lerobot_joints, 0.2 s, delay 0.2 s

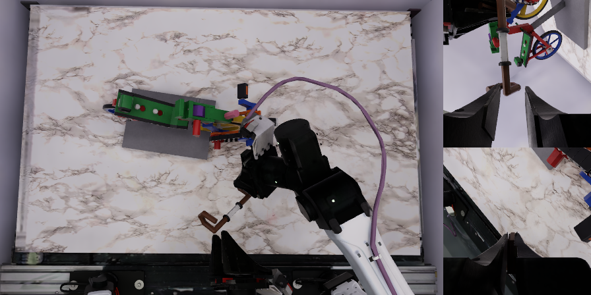R joints 27 95 86 -50 -34 6, 286 -46 198, 13 70 -71, 54 -64 -54, 10. L joints -90 108 93 -80 -69 24, 167 -11 241, 93 2 -37, -33 48 -81, 26. Camera 301 0 853, 8 -1 -100, 0 -100 1
{"right_j1.pos": 27.1, "right_j2.pos": 94.6, "right_j3.pos": 86.2, "right_j4.pos": -50.5, "right_j5.pos": -33.7, "right_j6.pos": 5.6, "right_grip.pos": 11, "left_j1.pos": -90.2, "left_j2.pos": 108.1, "left_j3.pos": 93.3, "left_j4.pos": -79.6, "left_j5.pos": -68.5, "left_j6.pos": 24.5, "left_grip.pos": 29}

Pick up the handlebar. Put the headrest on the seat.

{"right_j1.pos": 27.1, "right_j2.pos": 94.5, "right_j3.pos": 85.9, "right_j4.pos": -50.2, "right_j5.pos": -33.6, "right_j6.pos": 5.8, "right_grip.pos": 0, "left_j1.pos": -87.4, "left_j2.pos": 103.8, "left_j3.pos": 87.1, "left_j4.pos": -63.7, "left_j5.pos": -69.7, "left_j6.pos": 36.5, "left_grip.pos": 28}
